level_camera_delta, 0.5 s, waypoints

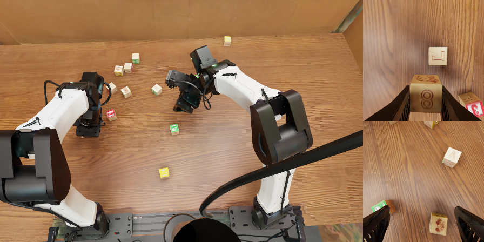R -4 719 413, -55 83 11, 27 5 96, 80. L -309 737 301, -32 95 -3, -4 1 100, 30. Camera 815, 1 91 42, 100 -1 0

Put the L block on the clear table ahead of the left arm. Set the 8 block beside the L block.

R542502505501513493499 L507521513499498501470
